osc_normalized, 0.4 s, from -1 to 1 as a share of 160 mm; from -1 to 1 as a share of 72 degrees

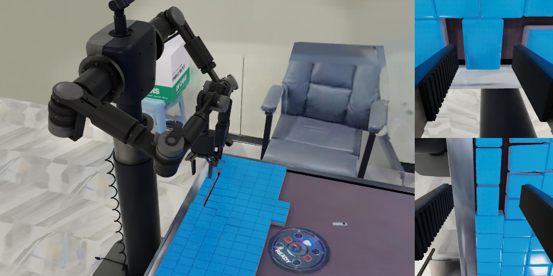R 350 -103 122, -1 0 -100, 100 4 -1, 58. L 346 88 51, -11 -1 -99, 4 -100 1, 48. Camera 872 -1473 1293, -28 78 -56, 94 34 0

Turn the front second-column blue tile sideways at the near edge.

[0.000, 0.000, 0.000, 0.000, 0.000, 0.000, -0.60, 0.005, 0.019, -0.108, 0.000, 0.000, 0.000, -0.32]
